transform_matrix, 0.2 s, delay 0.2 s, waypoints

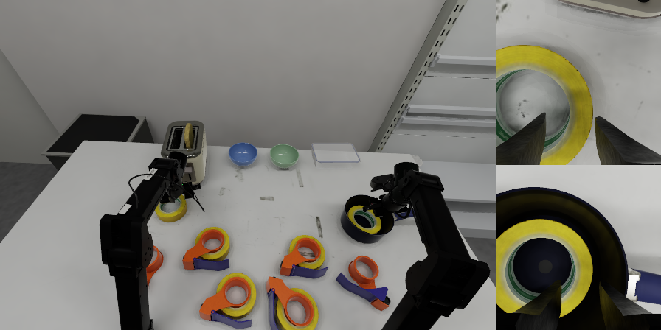R 418 -420 101, 30 -10 -95, 15 -98 15, 31. L 455 305 64, 26 9 -96, 31 -95 -1, 39. Camera -65 38 802, 70 2 -72, 4 -100 2
right matrix: 0.943 0.152 0.296 0.418 0.190 -0.977 -0.102 -0.420 0.274 0.153 -0.950 0.101; gripper: 0.031
left matrix: 0.916 0.309 0.256 0.455 0.296 -0.951 0.089 0.305 0.271 -0.005 -0.963 0.064; gripper: 0.039

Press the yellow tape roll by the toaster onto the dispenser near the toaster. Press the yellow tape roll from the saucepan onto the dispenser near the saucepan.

right matrix: 0.947 0.141 0.290 0.424 0.178 -0.979 -0.103 -0.425 0.269 0.150 -0.951 0.074; gripper: 0.032
left matrix: 0.915 0.314 0.253 0.463 0.301 -0.949 0.088 0.300 0.268 -0.005 -0.963 0.041
